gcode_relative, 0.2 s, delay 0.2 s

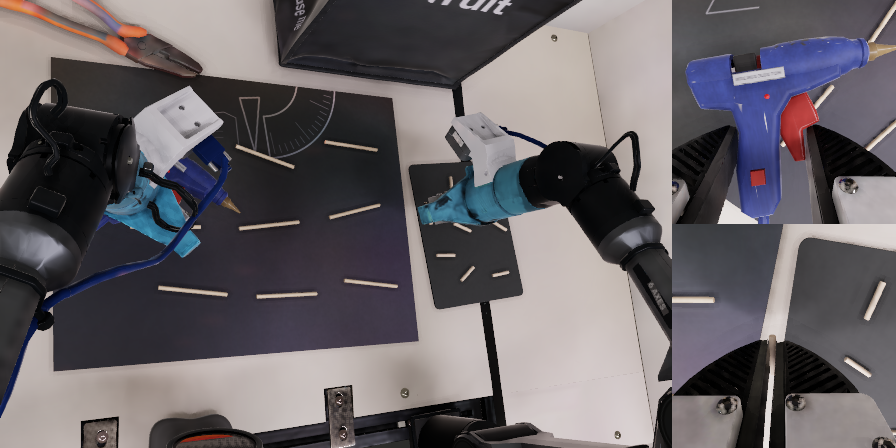R 301 -286 51, 5 2 -100, 24 -97 -1, 3. L 312 91 70, 11 -33 -94, -77 -63 13, 45. Camera 153 195 720, 17 -44 -88, -9 -90 43

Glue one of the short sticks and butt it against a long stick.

T1 G91 G1 X-8.7 Y17.3 Z4.2 A1.1 B-3.7 C3.2 S0.0
T2 G91 G1 X5.4 Y-29.1 Z-1.6 A-0.8 B0.6 C-4.1 S0.0
